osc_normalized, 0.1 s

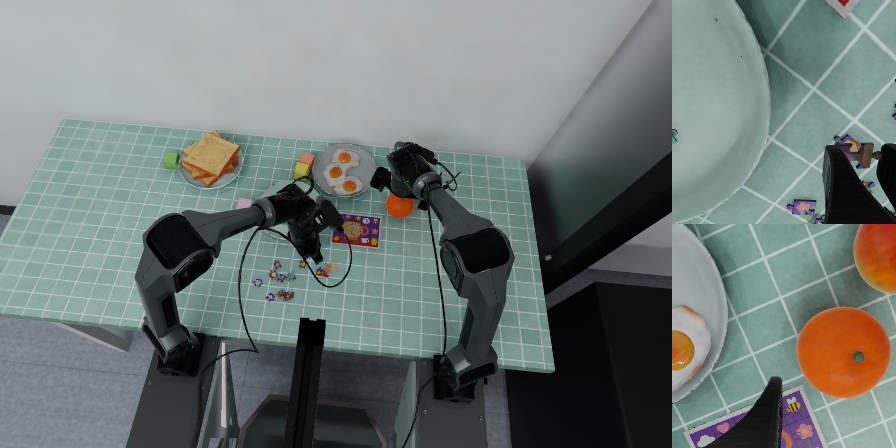R 404 -168 101, 23 -10 -97, -40 -92 0, 99. L 255 57 54, 1 -2 -100, -80 -60 0, 23. Camera -153 -37 979, 46 3 -89, 9 -100 2

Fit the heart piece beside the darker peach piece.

[0.000, 0.000, 0.000, 0.000, 0.000, 0.000, -1.00, 0.018, -0.069, -0.006, 0.005, -0.002, -0.202, 0.57]
